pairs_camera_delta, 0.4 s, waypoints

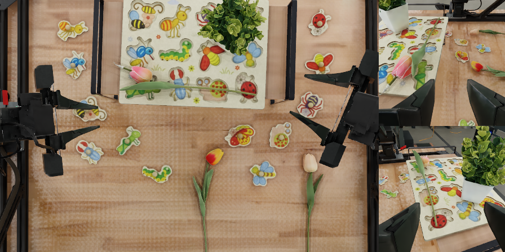R 192 -50 588, -86 -36 37, 35 -93 -10, 61. L -178 -15 642, 90 -9 43, 10 100 1, 31. Camera 871, -1 -1 -100

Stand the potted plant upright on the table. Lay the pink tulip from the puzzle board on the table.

R: position x=-50 y=-44 z=-44 rotation rx=-1.8 ry=+13.3 rz=+11.3 grip=-1 | L: position x=+44 y=-25 z=-12 rotation rx=-0.1 ry=-28.5 rz=+0.9 grip=-1
